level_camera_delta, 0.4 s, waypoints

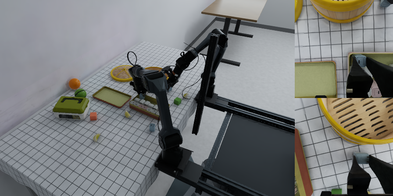R 155 841 1216, -24 95 21, 67 1 74, 34. L -27 820 1107, 16 94 30, 84 3 -54, 29. Camera 875, 0 61 79, 100 -1 0

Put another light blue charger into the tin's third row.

R502503500500500499488 L502508497498500499488
